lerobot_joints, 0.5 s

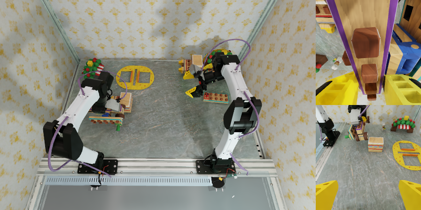R joints 2 107 104 -88 -63 -91, 339 -145 264, -5 89 -46, 100 4 -2, 86. L joints -9 85 72 -73 -18 79, 270 296 157, 14 28 -95, -99 4 -13, 31. Camera -165 3 954, 49 -1 -87, 0 -100 1
{"right_j1.pos": 1.5, "right_j2.pos": 107.3, "right_j3.pos": 103.9, "right_j4.pos": -87.9, "right_j5.pos": -62.6, "right_j6.pos": -90.8, "right_grip.pos": 93, "left_j1.pos": -9.3, "left_j2.pos": 84.8, "left_j3.pos": 72.0, "left_j4.pos": -73.0, "left_j5.pos": -17.7, "left_j6.pos": 79.0, "left_grip.pos": 34}

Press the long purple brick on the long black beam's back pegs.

{"right_j1.pos": 1.5, "right_j2.pos": 107.3, "right_j3.pos": 103.9, "right_j4.pos": -87.9, "right_j5.pos": -62.6, "right_j6.pos": -90.8, "right_grip.pos": 93, "left_j1.pos": -9.4, "left_j2.pos": 88.4, "left_j3.pos": 66.6, "left_j4.pos": -73.7, "left_j5.pos": -15.4, "left_j6.pos": 80.3, "left_grip.pos": 0}
